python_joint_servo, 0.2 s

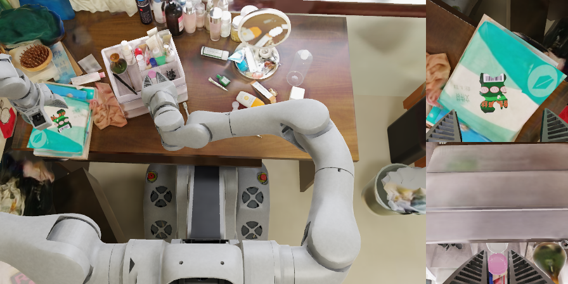R joints -8 -13 -107 -102 -74 -4 68, 587 175 180, 76 27 -59, -33 94 0, 23. L joints -50 74 157 -89 28 -42 -46, 468 498 158, 15 9 -98, -50 87 0, 101. Camera -13 -10 1306, 32 -1 -95, 1 -100 1
right.servo_j([-0.143, -0.230, -1.868, -1.776, -1.286, -0.074, 1.179])
right.gripper.move(0.023)
left.servo_j([-0.870, 1.295, 2.735, -1.553, 0.482, -0.735, -0.803])
left.gripper.move(0.101)

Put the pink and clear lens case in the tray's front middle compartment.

right.servo_j([-0.149, -0.218, -1.896, -1.754, -1.291, -0.098, 1.162])
right.gripper.move(0.037)
left.gripper.move(0.102)
